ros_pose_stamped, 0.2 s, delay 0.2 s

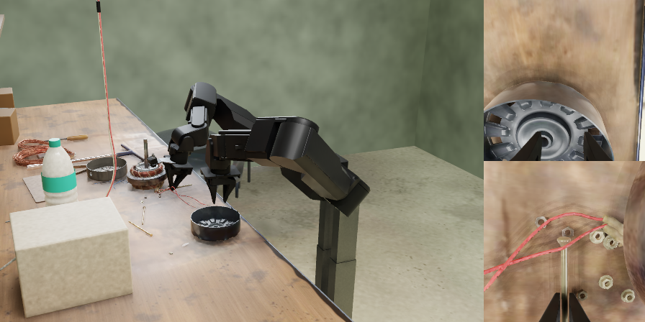R 507 -212 25, 21 -7 -97, 16 -98 11, 6. L 436 70 84, 3 -8 -100, -100 3 -3, 29. Base. Camera 887 1507 750, -32 -88 -34, -94 34 0
right_pose: {position: {x: 0.5071, y: -0.2118, z: 0.0252}, orientation: {x: 0.990, y: 0.085, z: 0.104, w: 0.046}}
right_gripper: {position: 0.0057}
left_pose: {position: {x: 0.4364, y: 0.0695, z: 0.0841}, orientation: {x: 0.694, y: -0.719, z: 0.036, w: 0.017}}
left_gripper: {position: 0.0290}
base: {forward: 0.0000, left: 0.0000, turn_left: 0.000}

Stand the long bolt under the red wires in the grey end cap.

right_pose: {position: {x: 0.4993, y: -0.2126, z: 0.0253}, orientation: {x: 0.990, y: 0.087, z: 0.103, w: 0.045}}
right_gripper: {position: 0.0000}
left_pose: {position: {x: 0.4467, y: 0.0569, z: 0.0833}, orientation: {x: 0.708, y: -0.704, z: 0.046, w: 0.020}}
left_gripper: {position: 0.0302}
